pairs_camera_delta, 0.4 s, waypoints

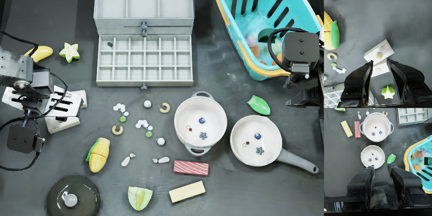R 229 -24 687, -44 29 85, 9 -93 37, 25. L -230 12 844, -2 36 93, -98 -20 6, 26. Camera 850, 1 -36 -93

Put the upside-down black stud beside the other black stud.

R: position x=+0 y=+0 z=+0 rotation rx=-0.1 ry=+0.1 rz=-0.1 grip=-1 | L: position x=+1 y=+8 z=+26 rotation rx=-0.1 ry=-0.3 rz=+0.2 grip=+1
